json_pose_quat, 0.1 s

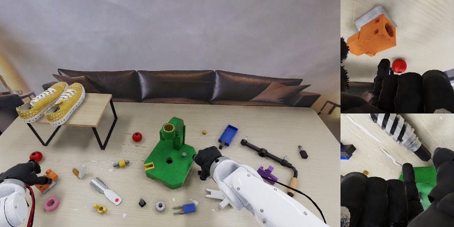R 447 -135 40, 1 16 -99, -100 4 0, 33, tips -47 -125 197, -25 -162 197, -42 -128 96, -29 -131 86, -8 -124 83. L 400 464 56, 41 -29 -87, 57 82 -1, 52, tips -32 118 205, -19 180 192, -28 134 93, -16 135 89, 2 128 78. Camera 83 -17 686, 72 1 -69, 1 -100 -1
{"right": {"position": [0.447, -0.135, 0.040], "rotation": [0.057, -0.691, 0.719, 0.054], "gripper": 0.033, "thumb": [-0.047, -0.125, 0.197], "index": [-0.025, -0.162, 0.197], "middle": [-0.042, -0.128, 0.096], "ring": [-0.029, -0.131, 0.086], "little": [-0.008, -0.124, 0.083]}, "left": {"position": [0.400, 0.464, 0.056], "rotation": [0.246, 0.287, 0.922, -0.080], "gripper": 0.052, "thumb": [-0.032, 0.118, 0.205], "index": [-0.019, 0.180, 0.192], "middle": [-0.028, 0.134, 0.093], "ring": [-0.016, 0.135, 0.089], "little": [0.002, 0.128, 0.078]}}

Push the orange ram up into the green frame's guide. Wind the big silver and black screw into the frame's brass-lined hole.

{"right": {"position": [0.448, -0.133, 0.030], "rotation": [0.058, -0.691, 0.718, 0.054], "gripper": 0.032}, "left": {"position": [0.403, 0.462, 0.047], "rotation": [0.245, 0.288, 0.923, -0.075], "gripper": 0.046, "thumb": [-0.028, 0.122, 0.204], "index": [-0.017, 0.176, 0.191]}}
